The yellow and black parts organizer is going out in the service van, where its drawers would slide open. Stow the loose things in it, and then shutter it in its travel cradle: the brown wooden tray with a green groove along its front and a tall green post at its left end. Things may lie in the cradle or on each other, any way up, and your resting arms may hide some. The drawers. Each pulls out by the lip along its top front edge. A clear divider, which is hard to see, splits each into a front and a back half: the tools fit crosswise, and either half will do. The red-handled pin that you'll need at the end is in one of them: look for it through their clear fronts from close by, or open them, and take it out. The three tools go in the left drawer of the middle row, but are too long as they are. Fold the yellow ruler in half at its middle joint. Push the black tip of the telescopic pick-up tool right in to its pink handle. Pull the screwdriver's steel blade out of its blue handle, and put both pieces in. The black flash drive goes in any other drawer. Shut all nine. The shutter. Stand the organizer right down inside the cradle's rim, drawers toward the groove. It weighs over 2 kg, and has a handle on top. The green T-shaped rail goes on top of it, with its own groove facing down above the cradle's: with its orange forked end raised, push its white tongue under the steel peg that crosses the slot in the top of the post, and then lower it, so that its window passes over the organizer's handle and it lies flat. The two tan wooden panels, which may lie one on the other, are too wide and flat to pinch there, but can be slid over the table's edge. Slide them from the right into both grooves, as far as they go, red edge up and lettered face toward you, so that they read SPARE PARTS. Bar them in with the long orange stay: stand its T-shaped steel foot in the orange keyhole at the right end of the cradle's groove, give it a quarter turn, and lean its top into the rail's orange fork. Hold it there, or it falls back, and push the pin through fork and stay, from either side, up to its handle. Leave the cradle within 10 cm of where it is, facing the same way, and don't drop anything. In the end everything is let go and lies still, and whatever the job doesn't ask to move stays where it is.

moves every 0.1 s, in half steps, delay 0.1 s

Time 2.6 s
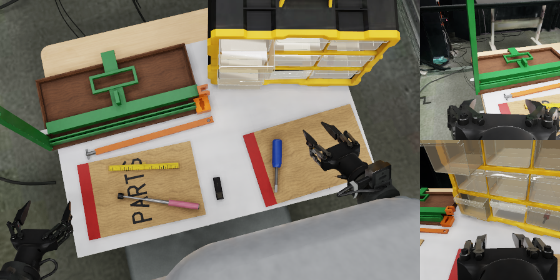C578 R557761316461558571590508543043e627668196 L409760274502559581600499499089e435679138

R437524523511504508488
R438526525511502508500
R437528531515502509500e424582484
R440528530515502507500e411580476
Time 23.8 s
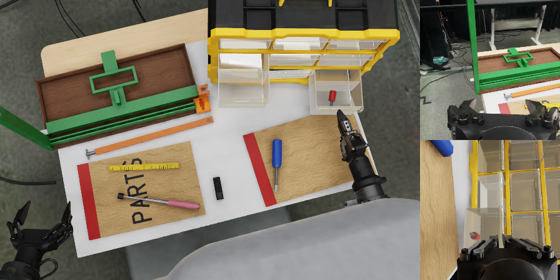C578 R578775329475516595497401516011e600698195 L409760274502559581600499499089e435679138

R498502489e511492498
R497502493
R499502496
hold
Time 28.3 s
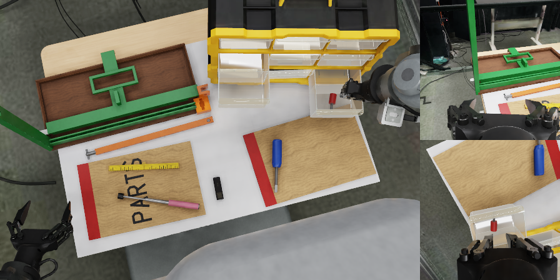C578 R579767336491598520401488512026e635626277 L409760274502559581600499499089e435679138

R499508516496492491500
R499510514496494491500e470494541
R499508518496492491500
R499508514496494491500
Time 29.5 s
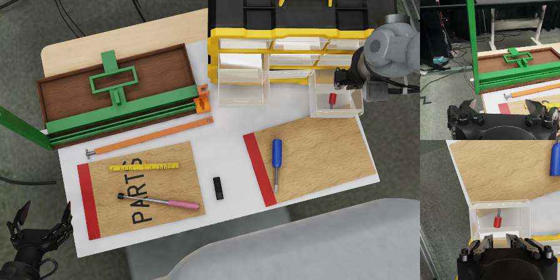C578 R579770342502599511400502501026e621622296 L409760274502559581600499499089e435679138

hold
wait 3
R500530498500512500500
R499560496500524500500
R502546488498514500500
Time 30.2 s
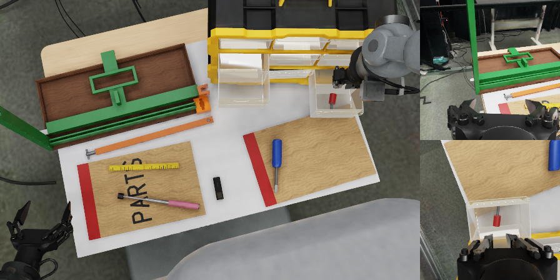C578 R578774343503599512400502508026e619623298 L409760274502559581600499499089e435679138

R502548490
R500562500
R503572496
R503554492
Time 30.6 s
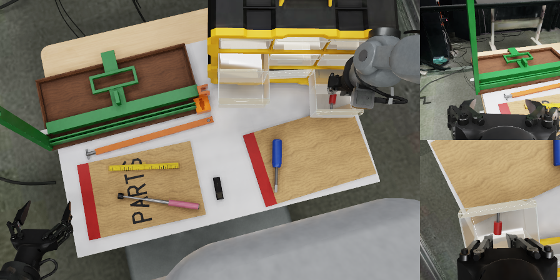C578 R578785343503599511401501512026e614629303 L409760274502559581600499499089e435679138

R503536496
R500520498
R500512500
R500506500500500500474
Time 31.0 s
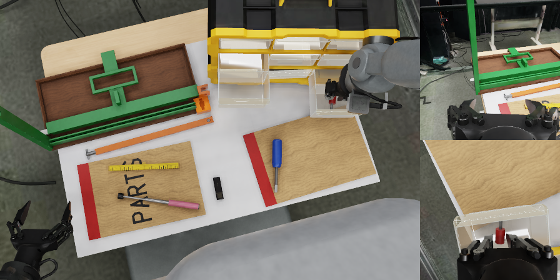C578 R579791342503599510401502512026e611634306 L409760274502559581600499499089e435679138

R500502502500500500474
R500500502500500500483
R500500500500500500484
R500500500500500500484
R500456500
R500412500
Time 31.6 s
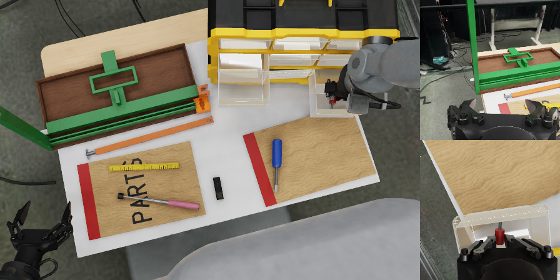C578 R579792342503599510401502512017e610634306 L409760274502559581600499499089e435679138

R497386508
R496384509
R476422486504488503490
R458460462504478503490
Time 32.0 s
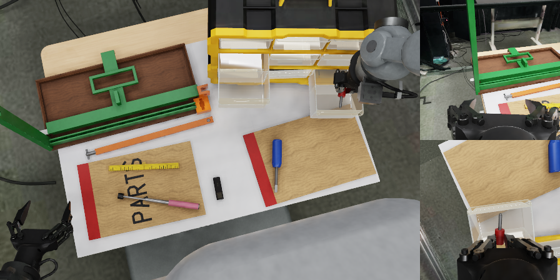C578 R579772341504599510401503510017e620623297 L409760274502559581600499499089e435679138

R457482445500476502490
R457486447500474500490
R455486445500472500490
R456486449500476502490
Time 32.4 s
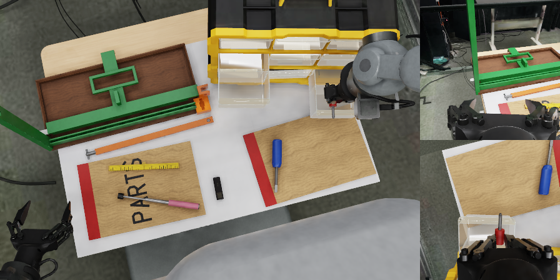C578 R571767331502599511400503492017e622620295 L409760274502559581600499499089e435679138

R456488451500474500490
R450492450500470500490
R455494457500474500490
R455504459500474500490
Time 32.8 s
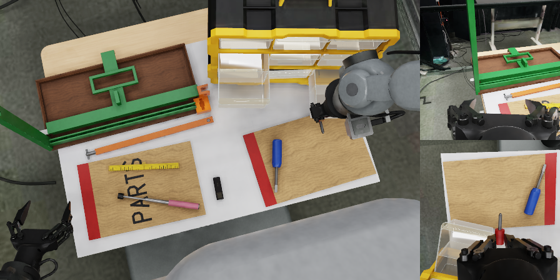C578 R562765322500599511404503473017e620619296 L409760274502559581600499499089e435679138

R445510457500468500490
R454508463498474502490
R453510467498474500490
R445516468500468500490
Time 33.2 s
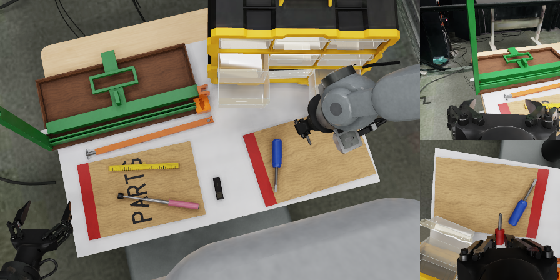C578 R553767315497599511410503456017e614619302 L409760274502559581600499499089e435679138

R452512471500474500490
R453514467498476500490
R443516465500468500490
R452512471500474500490
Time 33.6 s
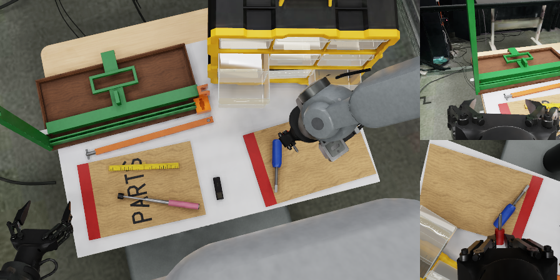C578 R543770310496599511420503440017e604621309 L409760274502559581600499499089e435679138

R452514471498474500490
R442520471500468500490
R453518477500476500490
R454524484500476500490
